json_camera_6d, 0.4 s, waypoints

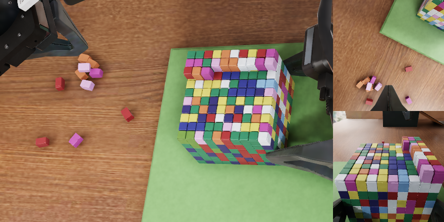R 105 1 757, -86 7 51, 16 -91 38, 81. L -84 -60 797, 64 30 71, 26 78 -57, 0. Camera 698, -37 -41 -83
{"right": {"position": [0.105, 0.001, 0.757], "rotation": [-0.487, -0.411, -0.771, 0.158, -0.909, 0.385], "gripper": 0.081}, "left": {"position": [-0.084, -0.060, 0.797], "rotation": [0.726, -0.543, -0.422, 0.257, 0.784, -0.565], "gripper": 0.000}}

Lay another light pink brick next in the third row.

{"right": {"position": [0.105, 0.001, 0.757], "rotation": [-0.487, -0.411, -0.771, 0.158, -0.909, 0.385], "gripper": 0.078}, "left": {"position": [-0.095, -0.055, 0.855], "rotation": [0.927, -0.054, -0.372, -0.108, 0.910, -0.401], "gripper": 0.000}}
